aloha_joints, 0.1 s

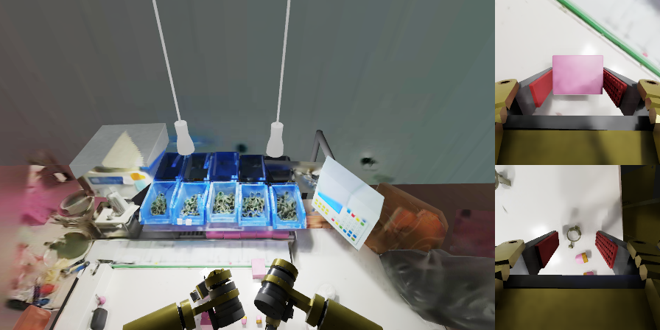R joints -87 109 -150 75 -7 -92 -11, 307 -79 28, 0 1 -100, -95 31 0, 56. L joints -94 -109 151 -65 27 87 -101, 409 144 24, 31 21 -93, 58 -81 1, 64. Torso joints 402. Base. Camera 59 2 914, 75 0 -66, 0 -100 0
[-1.642, -1.905, 2.638, -1.127, 0.475, 1.515, -1.764, 0.77, -1.518, 1.902, -2.620, 1.302, -0.114, -1.613, -0.187, 0.67, 0.402, 0.000, 0.000, 0.000]

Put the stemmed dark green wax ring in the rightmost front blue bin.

[-1.642, -1.905, 2.638, -1.127, 0.475, 1.515, -1.764, 0.68, -1.517, 1.903, -2.620, 1.293, -0.114, -1.604, -0.188, 0.66, 0.402, 0.000, 0.000, 0.001]
